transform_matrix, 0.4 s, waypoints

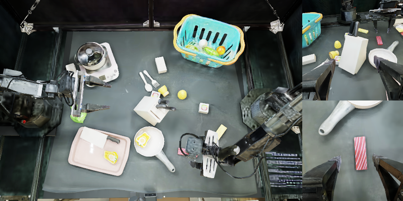R -171 -149 61, 8 51 -86, 98 -20 -2, 54. L 9 149 189, -2 -97 -22, -100 3 -5, 68. Camera -261 -1 903, 33 0 -94, 0 -100 0
right matrix: 0.181 0.980 0.085 -0.171 0.839 -0.199 0.506 -0.149 0.513 -0.021 -0.858 0.061; gripper: 0.054
left matrix: -0.055 -0.998 -0.021 0.009 -0.223 0.033 -0.974 0.149 0.973 -0.049 -0.224 0.189; gripper: 0.068

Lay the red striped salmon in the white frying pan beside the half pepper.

right matrix: 0.157 0.984 0.080 -0.163 0.851 -0.176 0.494 -0.151 0.501 -0.009 -0.866 0.050; gripper: 0.055
left matrix: -0.055 -0.998 -0.021 0.009 -0.222 0.033 -0.974 0.149 0.973 -0.049 -0.224 0.189
